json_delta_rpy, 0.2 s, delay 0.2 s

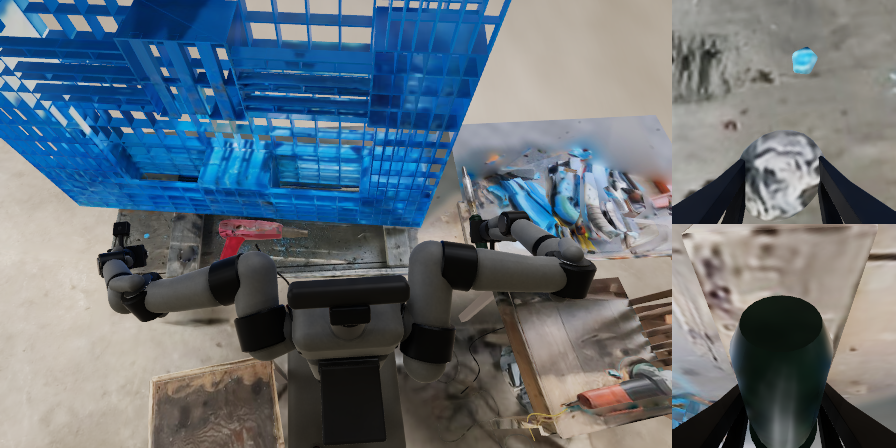R 347 -450 50, 33 -1 -94, 3 100 -1, 41. L 363 637 15, 50 3 -87, 6 -100 0, 41. Camera -181 26 1202, 46 -2 -89, -6 -100 -1

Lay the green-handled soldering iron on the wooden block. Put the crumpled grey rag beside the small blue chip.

{"right": {"position": {"x": 1.5, "y": 1.4, "z": -0.5}, "rotation": {"roll": 0.0, "pitch": 0.1, "yaw": 0.1}, "grip": 0.00}, "left": {"position": {"x": 1.1, "y": 0.5, "z": 1.2}, "rotation": {"roll": 0.1, "pitch": -0.1, "yaw": -0.2}, "grip": 0.31}}
